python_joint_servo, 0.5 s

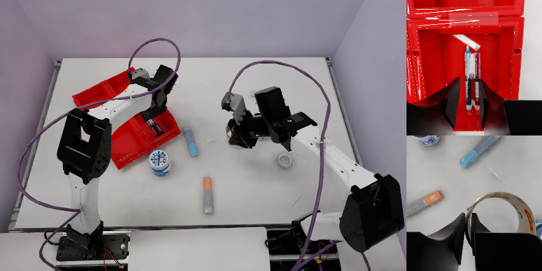R joints 24 75 57 -32 -30 -26, 273 -108 155, 31 69 -66, 89 -46 -5, 7. L joints -28 117 92 -47 -33 -55, 429 159 73, 50 35 -79, 55 -84 -3, 26. Camera -180 -4 953, 50 -2 -86, -3 -100 1
right.servo_j([0.418, 1.316, 0.988, -0.555, -0.524, -0.458])
right.gripper.move(0.007)
left.servo_j([-0.483, 2.047, 1.607, -0.815, -0.569, -0.955])
left.gripper.move(0.026)

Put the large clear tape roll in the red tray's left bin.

right.servo_j([0.608, 1.499, 1.173, -0.463, -0.446, -0.379])
right.gripper.move(0.000)
left.servo_j([-0.426, 1.911, 1.665, -0.944, -0.514, -0.851])
left.gripper.move(0.040)
